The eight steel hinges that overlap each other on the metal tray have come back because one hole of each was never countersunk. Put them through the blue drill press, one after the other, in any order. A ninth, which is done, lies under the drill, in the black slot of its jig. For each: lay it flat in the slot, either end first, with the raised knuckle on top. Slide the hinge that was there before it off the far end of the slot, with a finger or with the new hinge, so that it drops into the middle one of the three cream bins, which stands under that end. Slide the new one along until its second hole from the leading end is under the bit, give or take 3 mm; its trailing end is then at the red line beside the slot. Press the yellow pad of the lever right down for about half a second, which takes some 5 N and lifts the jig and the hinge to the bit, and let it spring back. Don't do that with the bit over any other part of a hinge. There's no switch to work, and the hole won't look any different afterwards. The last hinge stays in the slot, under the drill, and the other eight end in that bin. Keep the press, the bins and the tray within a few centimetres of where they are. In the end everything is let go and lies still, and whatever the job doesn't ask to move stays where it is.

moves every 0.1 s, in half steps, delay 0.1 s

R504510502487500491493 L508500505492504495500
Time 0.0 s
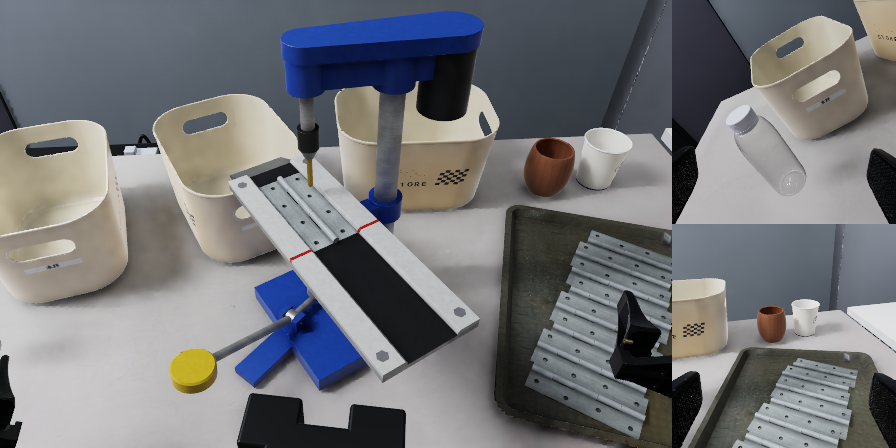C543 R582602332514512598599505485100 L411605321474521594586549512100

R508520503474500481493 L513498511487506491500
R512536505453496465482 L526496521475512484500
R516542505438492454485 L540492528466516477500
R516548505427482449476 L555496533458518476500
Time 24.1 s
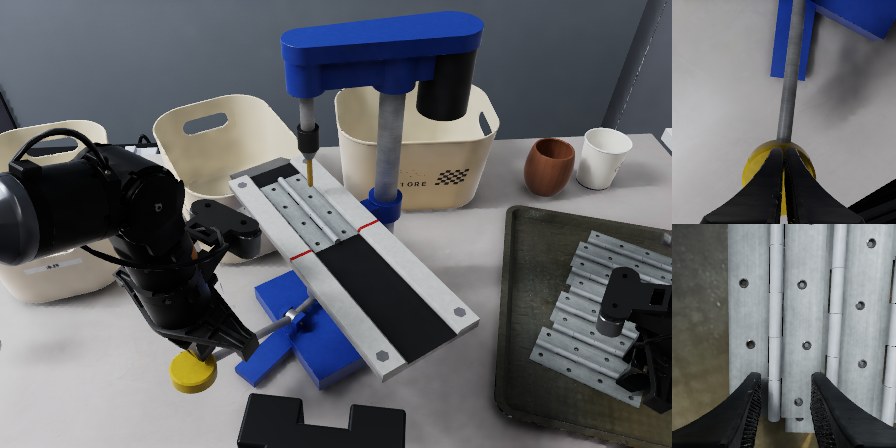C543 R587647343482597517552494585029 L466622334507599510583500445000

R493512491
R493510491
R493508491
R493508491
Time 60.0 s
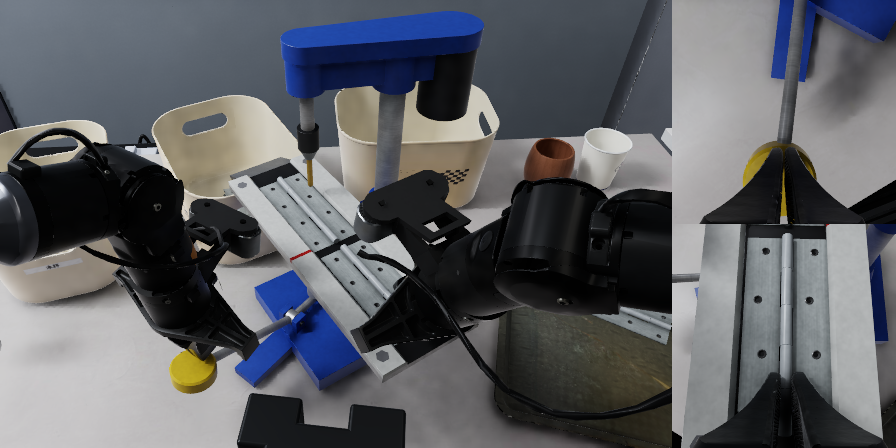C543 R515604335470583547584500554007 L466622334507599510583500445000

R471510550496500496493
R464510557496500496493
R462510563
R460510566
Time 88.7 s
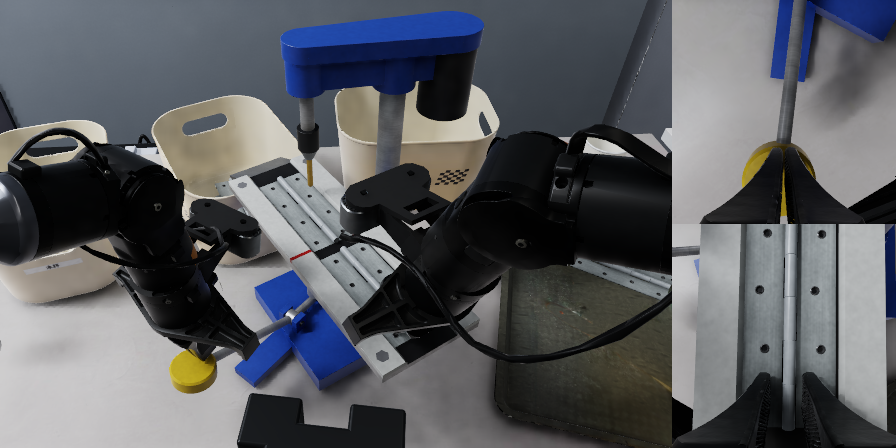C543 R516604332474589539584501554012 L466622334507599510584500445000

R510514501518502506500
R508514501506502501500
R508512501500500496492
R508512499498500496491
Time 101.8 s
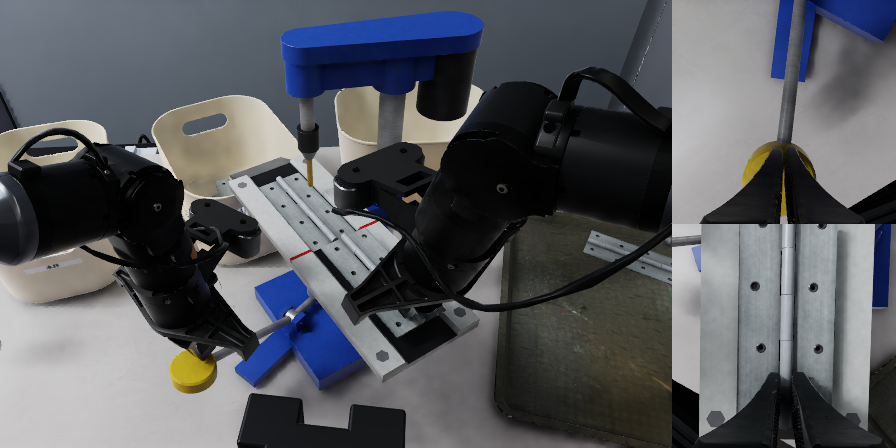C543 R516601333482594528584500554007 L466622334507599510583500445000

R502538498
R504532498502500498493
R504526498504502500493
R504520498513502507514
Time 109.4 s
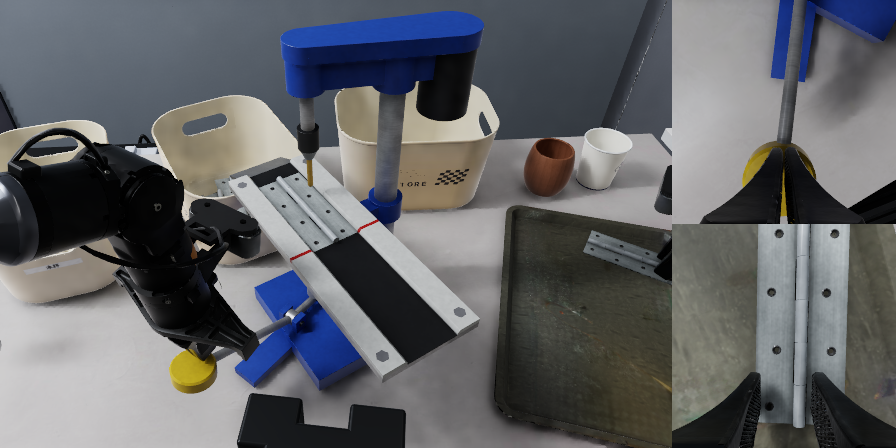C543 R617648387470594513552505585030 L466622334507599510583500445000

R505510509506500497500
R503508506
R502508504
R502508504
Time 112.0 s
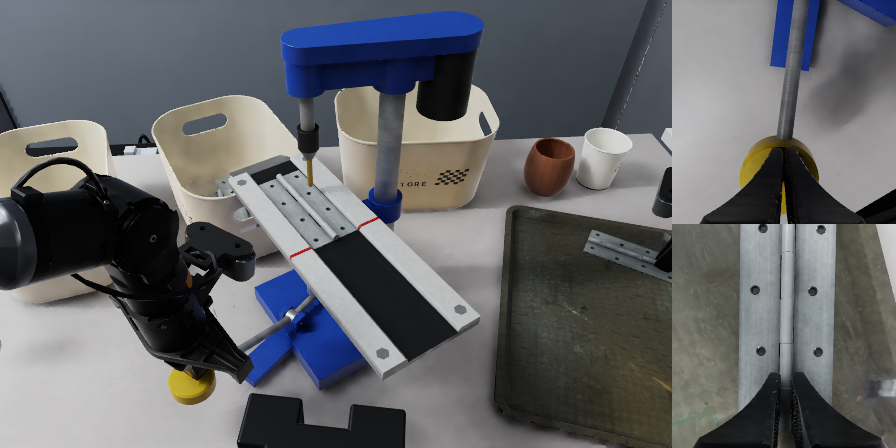C543 R618648390472594517553500585007 L464630331507599510584500445000

R498466496498500502493 L489566491
R491426493500504498493 L491552493
R485386493507506495493 L492538495
R463346486515514489493 L494532495
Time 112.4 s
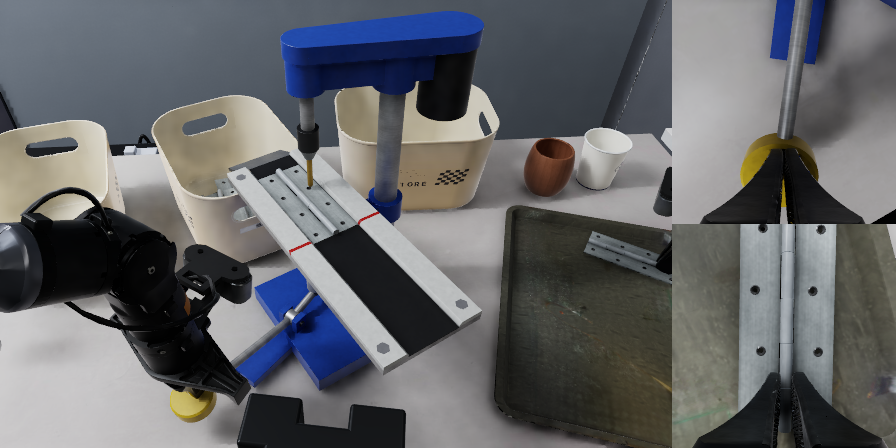C543 R616641386473595515555503583007 L463635330507599511584500445000

R444322481523520488493 L494530495
R417330468521520492493 L494530495
R401346461520520496493 L494532495
R386370451514518499493 L496512498
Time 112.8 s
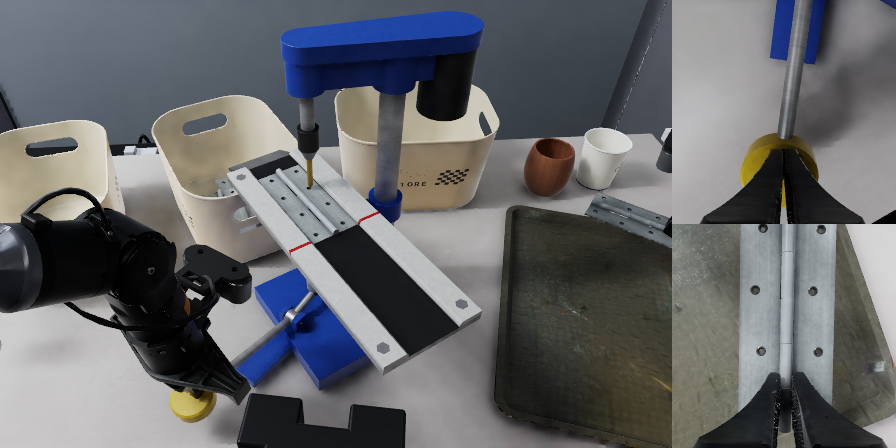C543 R605620381478595523563496578007 L463635330507599511584500445000

R375386444512518501493 L498492500
R365402437508516505493 L503468506
R360416430503516506493 L507446511
R357430424501516506493 L511442515
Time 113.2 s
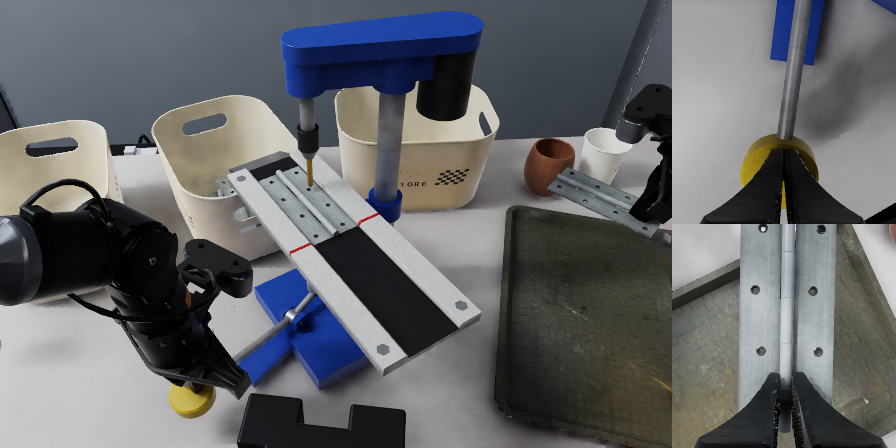C543 R583607371478594526569496572007 L464630331507599509584500445000

R355440422499516506493 L512448517
R355450420497516506493 L509466511
R355458418495516506493 L504482504
R357466418500518504493 L502492500
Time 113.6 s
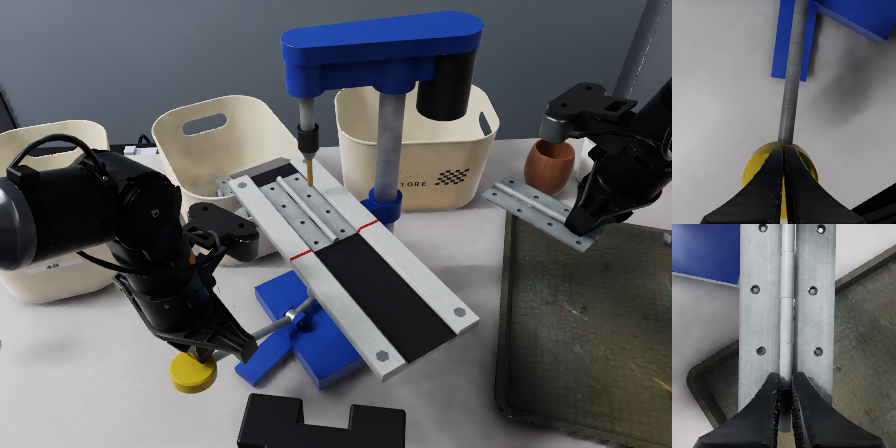C543 R558601357478595522574502567007 L466623334507599510584500445000

R359472416506520503493 L500496500
R359478418510522503493
R361480423512524503493
R374480434513520507493
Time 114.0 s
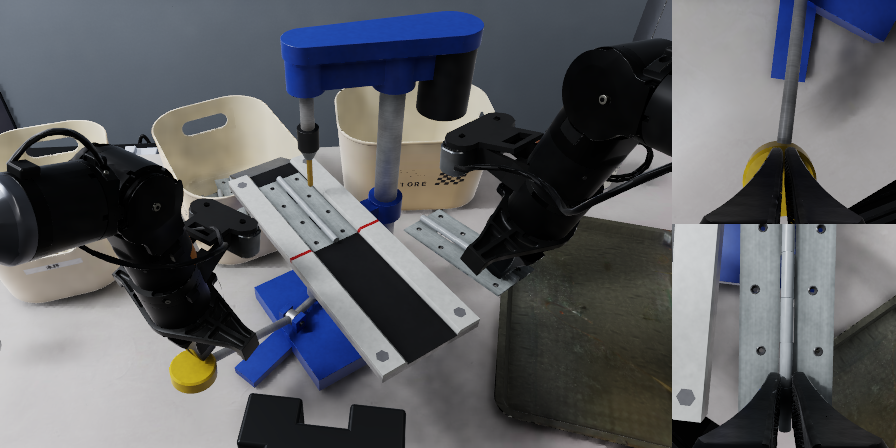C543 R536602342486597522582499557007 L466622334507599510584500445000

R381480441513510509493
R383482443509494515493
R411484459505496513493
R453478488507502511493
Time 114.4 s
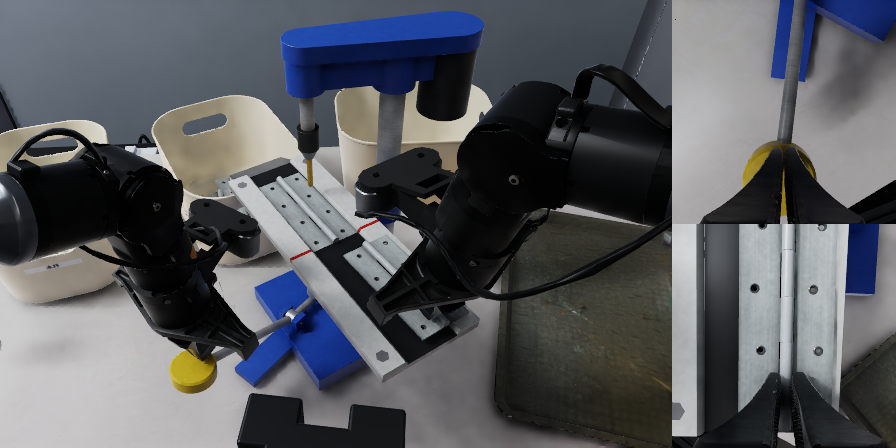C543 R519603332486596525584498554007 L466622334507599510584500445000

R476476500507500509493
R485474505507500509493
R487474505507498509493
R487474507507498509493
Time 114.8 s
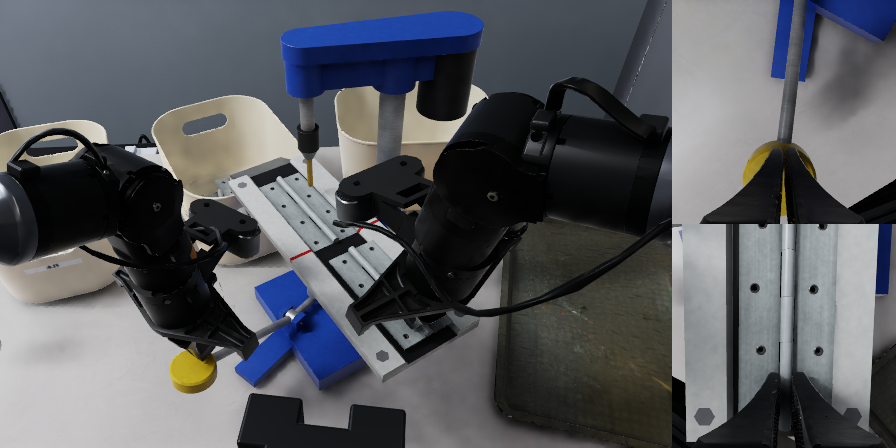C543 R518603332487596525584498554007 L466622334507599510584500445000

R489474507507498509493
R491478505505500509493
R493482505505500507493
R496486504504500504493
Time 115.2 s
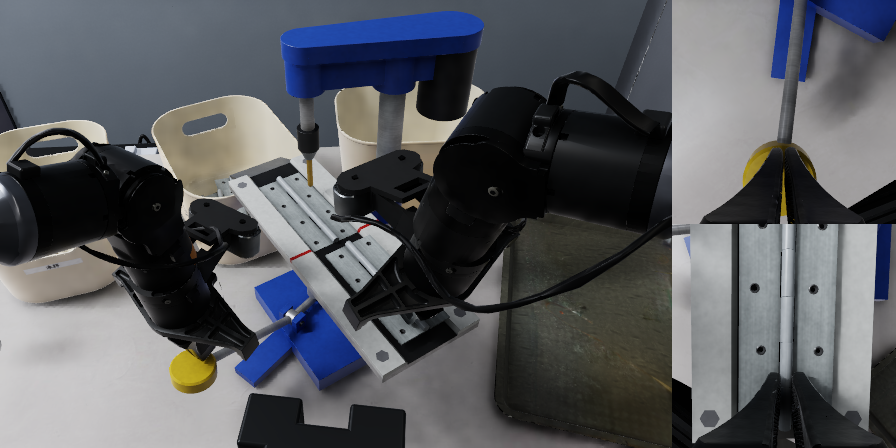C543 R517602332485595526584499554007 L466622334507599510584500445000

R498490502
R498496500
hold
hold
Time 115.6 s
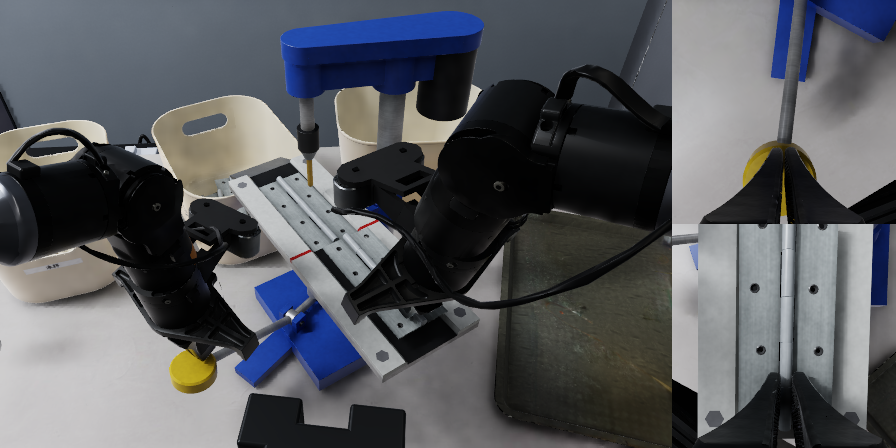C543 R516600332483595527584499554007 L466622334507599510584500445000

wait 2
R500512500
R500524500
R500534498
R504540496
R504534496500500500493
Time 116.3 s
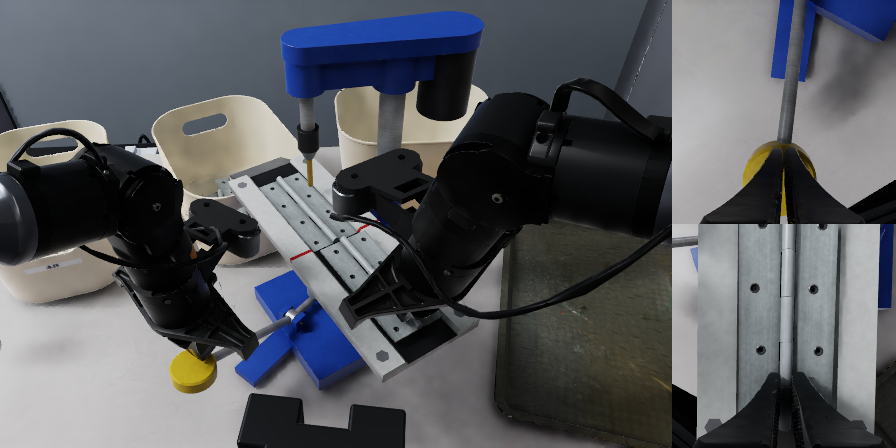C543 R516604333482594528584500554007 L466622334507599510584500445000

R504526498504500502493
R504518498513500507514
R506518499521500512500
R508518499523502512496
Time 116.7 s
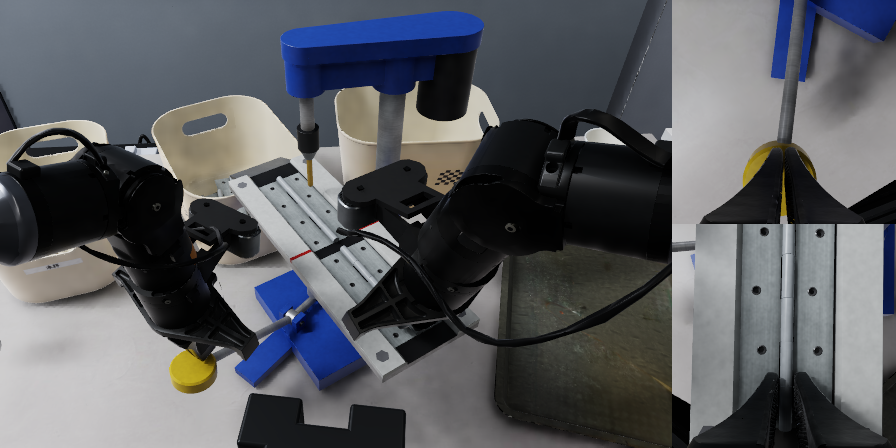C543 R515604333477590536584500554019 L466622334507599510584500445000

R510516499523502512490
R510514497514502505500
R510514497
R510514497500502496491
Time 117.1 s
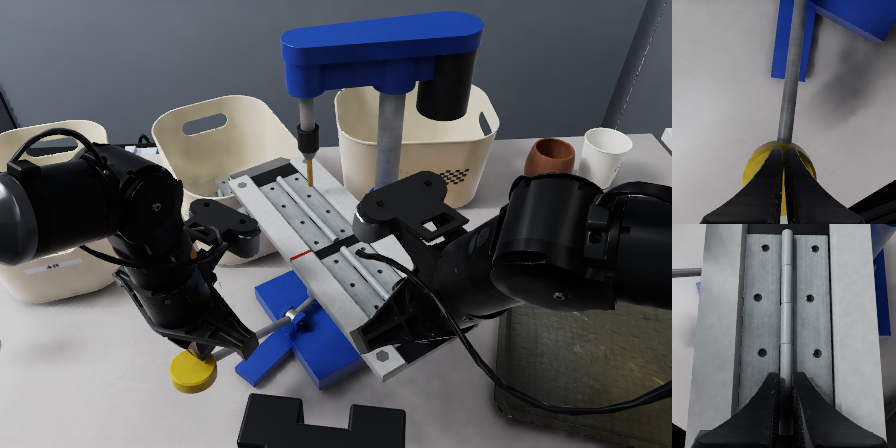C543 R516604333471584546584500554008 L466622334507599510584500445000

R509512495498500496491
R506512501496500496493
R503512506496500496493
R494512518496500496493
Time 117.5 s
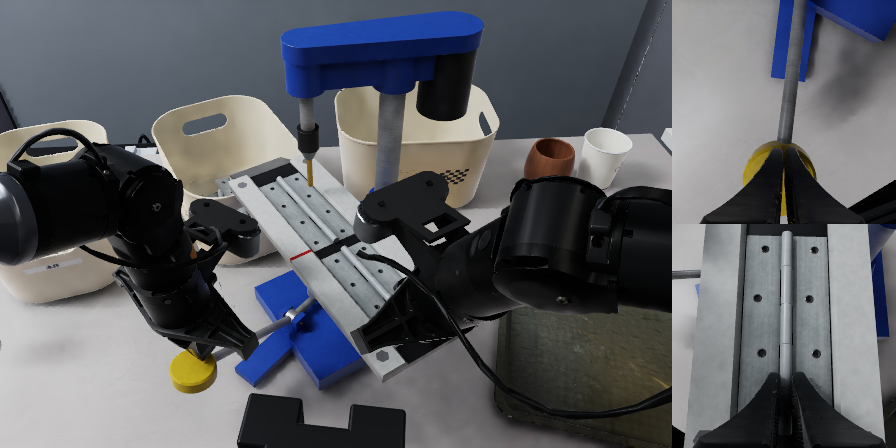C543 R516604333471584546584500554007 L466622334507599510584500445000

R487512529496500496493
R476512540496500496493
R471512550494500495493
R466510557494500495493
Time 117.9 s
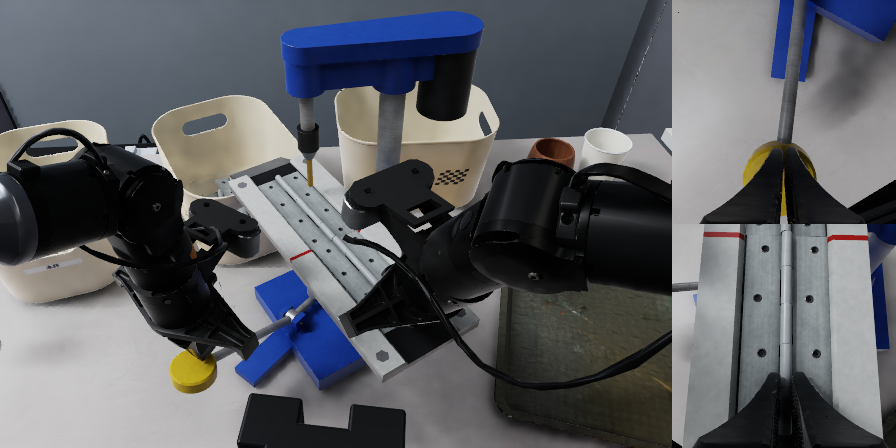C543 R512604339471584545584500554007 L466622334507599510584500445000

R462510563
R460510564
R460510564
R460510564
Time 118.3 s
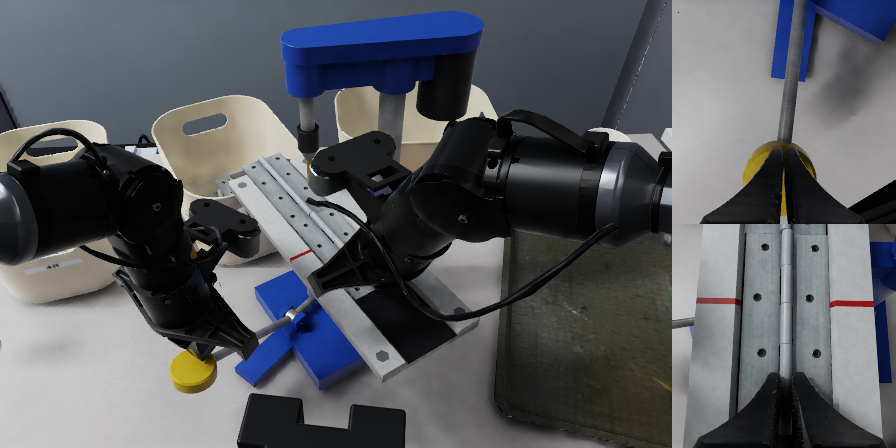C543 R505604350472585545584499554007 L466622334507599510584500445000

R462510563
R464508557
R471508550
R480508536
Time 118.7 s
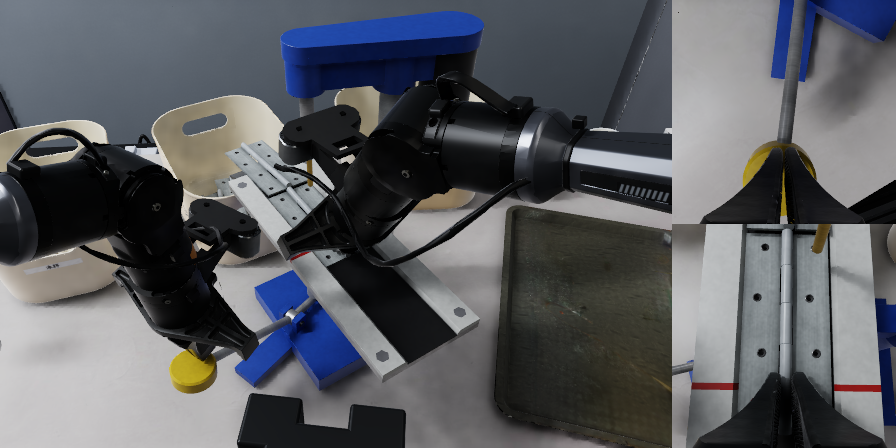C543 R498604361472585545584499554007 L466622334507599510584500445000

R486506525
R495506514
R499508506
R502510500
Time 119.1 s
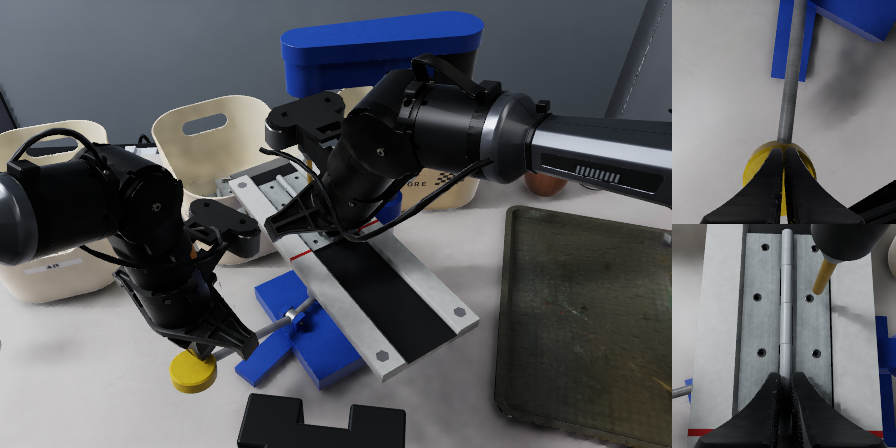C543 R496603363472585545584499554007 L466622334507599510584500445000

R504512498
R506512499
R506512499
R504510498
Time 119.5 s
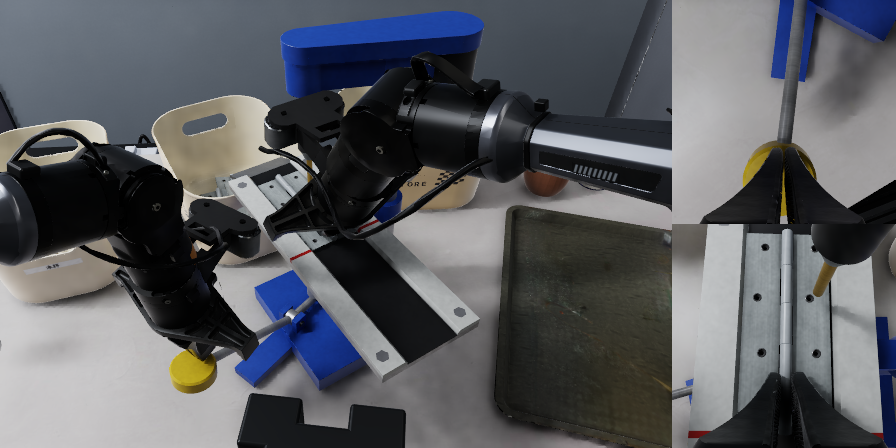C543 R496604363472585544584500554007 L466622334507599510584500445000

R502508498
R502506498
R502506498
R502506500
R502506498
R502504498
R502504498
R502504498
R502504498
R502504498
R502504498
R502504500
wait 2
R502500500500500498519
R502494500500500498519
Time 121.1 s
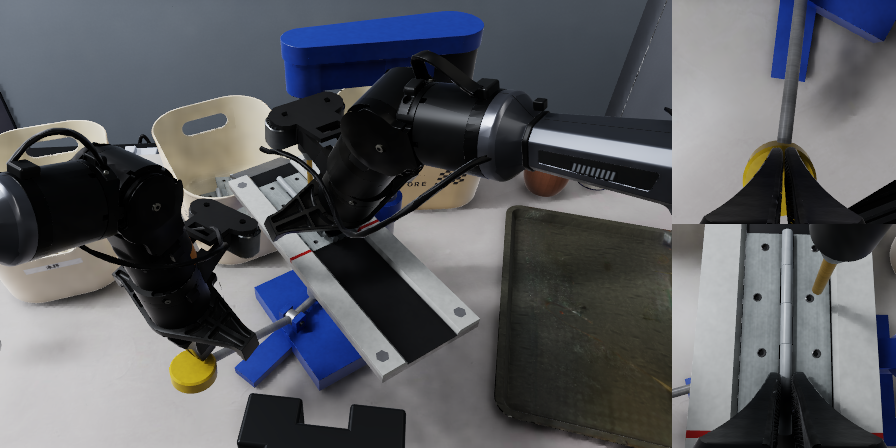C543 R497604363472586543584500554012 L466622334507599510584500445000

R505486490500500500514
R510480481
R530466455502500502505
R549452432
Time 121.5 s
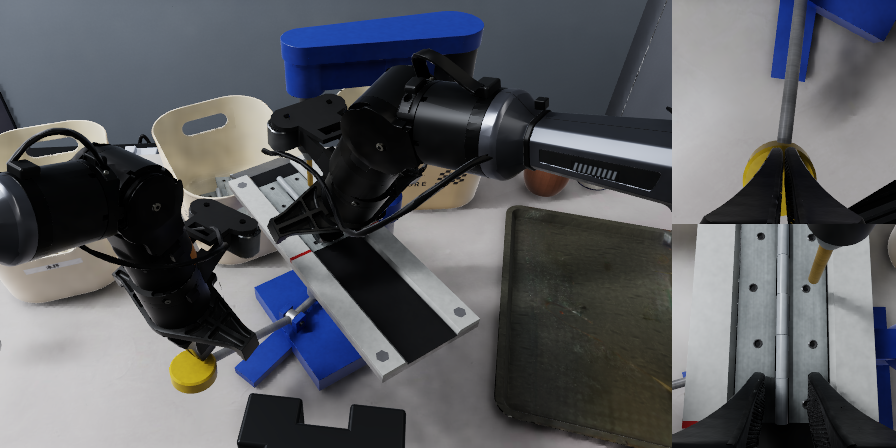C543 R500604361475587542585499553028 L466622334507599510584500445000

R581446427506498505507
R607446434506498505505
R630456464506498505507
R642466489504498502506
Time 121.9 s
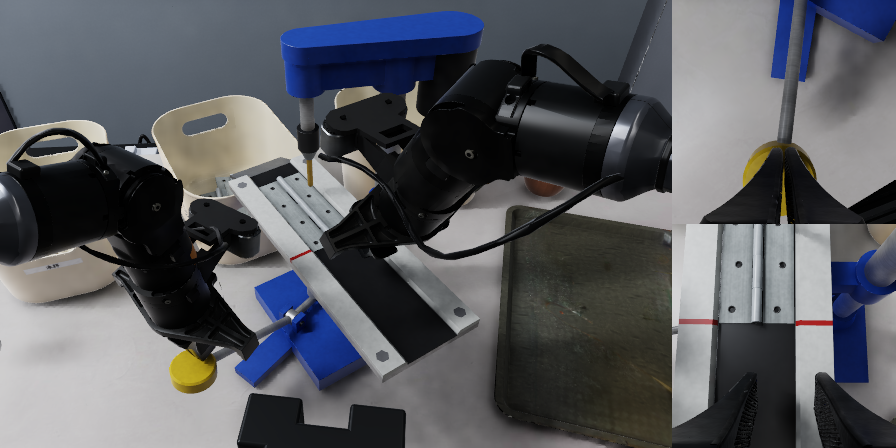C543 R517596350474587543585499553036 L466622334507599510584500445000

R627476512504496502507
R610480523506494503500
R578484523506494503500
R554486519506494503500
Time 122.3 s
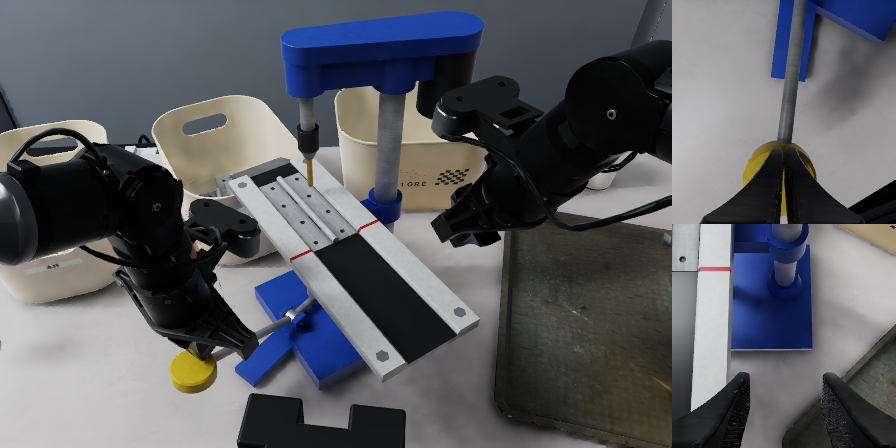C543 R537594353474587542585500553043 L466622334507599510584500445000

R527488511506496503500
R510488503506496503500
R502488500506498501500
R500488500506498501500
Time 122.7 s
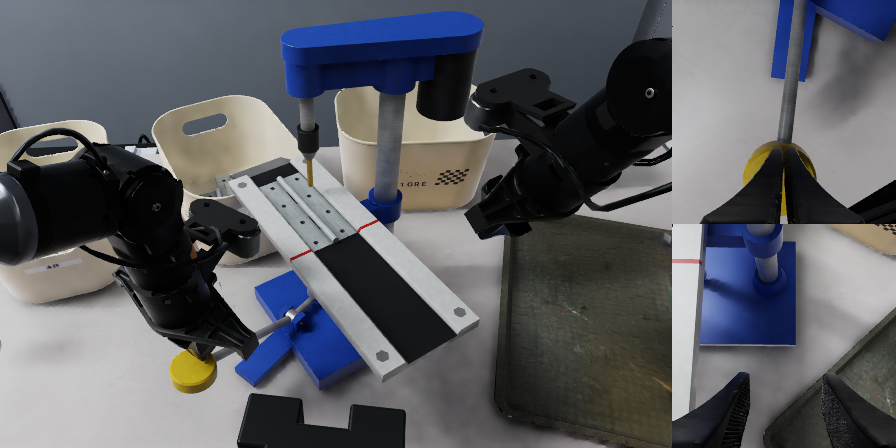C543 R540594354473587541584501554043 L466622334507599510584500445000

R500488500508500501500
R500488502508500503500
R498490502506500501500
R498494504
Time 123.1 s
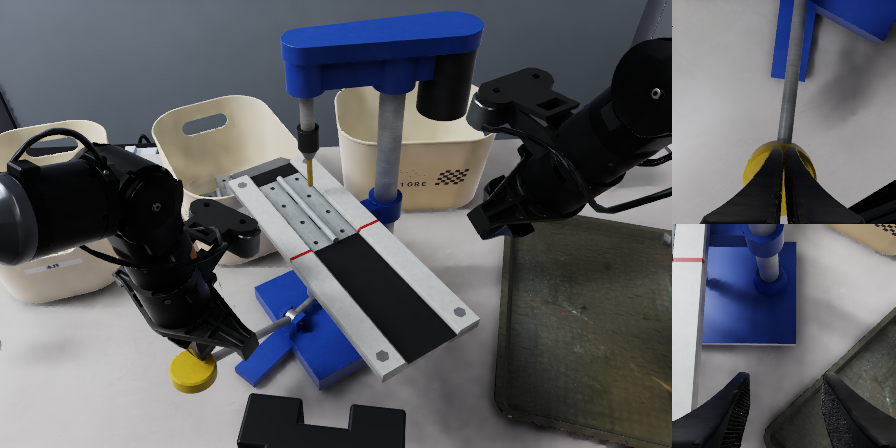C543 R541593354472587542584501554043 L466622334507599510584500445000

R498496504
R500496504
hold
hold
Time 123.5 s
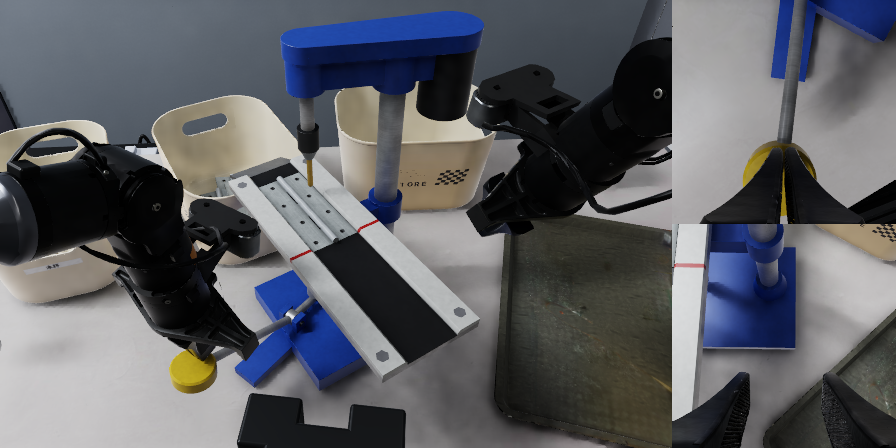C543 R540593354472586543584501554043 L466622334507599510584500445000

hold
L496510496
L495520493502500502500
L487540485
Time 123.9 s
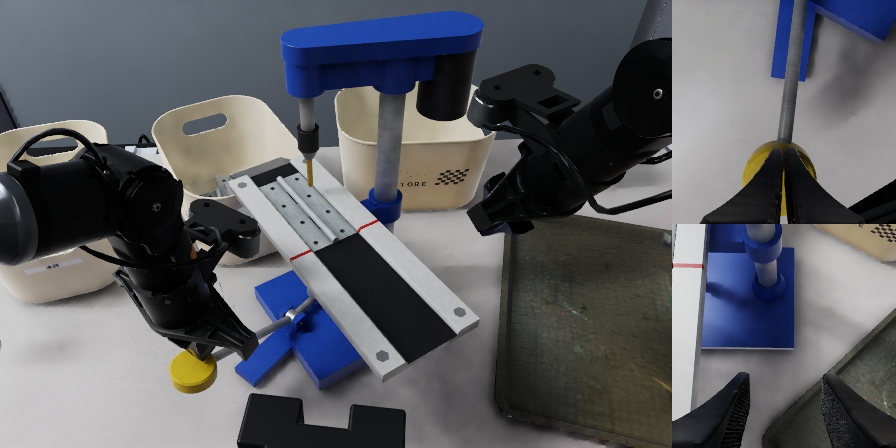C543 R541593354472586543584500554043 L466623333507599509584500445000

L486552483
L487560485
L487568485
L489568487
